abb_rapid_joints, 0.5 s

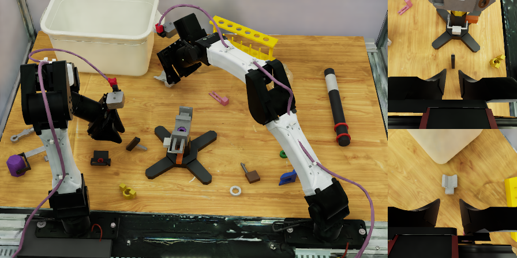R joints 36 149 134 -32 -8 -8, 504 86 63, 47 51 -72, 74 -68 1, 50. L joints 9 99 56 -61 55 107, 261 227 73, 0 -83 -56, -100 0 1, 32. Camera -668 0 1199, 64 2 -77, 3 -100 0
T_ROB_R: MoveAbsJ [36.4,148.5,133.5,-31.8,-7.6,-8.4], vmax, fine, tool0;
T_ROB_R: g_MoveTo 49.9;
T_ROB_L: MoveAbsJ [9.1,98.8,56.0,-61.4,54.7,106.8], vmax, fine, tool0;
T_ROB_L: g_MoveTo 32.4;

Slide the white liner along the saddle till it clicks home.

T_ROB_R: MoveAbsJ [36.8,153.6,137.0,-30.5,-6.9,-7.1], vmax, fine, tool0;
T_ROB_R: g_MoveTo 49.7;
T_ROB_L: g_MoveTo 32.8;
